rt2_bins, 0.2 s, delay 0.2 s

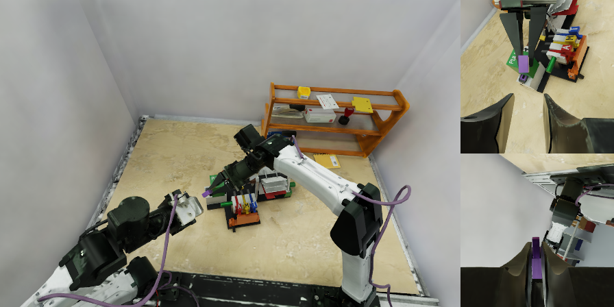R 240 123 218, -24 68 -69, -71 -61 -36, 11. L 173 168 254, 69 -64 -33, -72 -58 -38, 34. Camera -83 53 819, 62 4 -79, 8 -100 2

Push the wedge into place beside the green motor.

0 128 128 128 128 128 128 255 128 128 128 128 128 129 157
